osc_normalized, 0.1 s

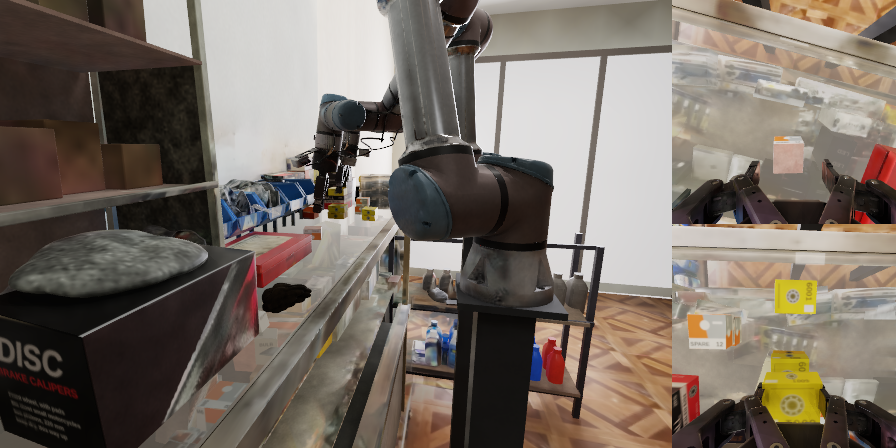R 495 -408 107, 17 1 -99, -2 100 0, 59. L 468 -53 88, 16 4 -99, -24 97 0, 74. Camera 105 1018 264, 27 -94 -19, -96 -27 0

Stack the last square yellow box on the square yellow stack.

[-0.001, 0.002, -0.034, 0.000, 0.000, 0.000, 0.55, 0.013, -0.001, -0.045, 0.000, 0.000, 0.000, -0.67]
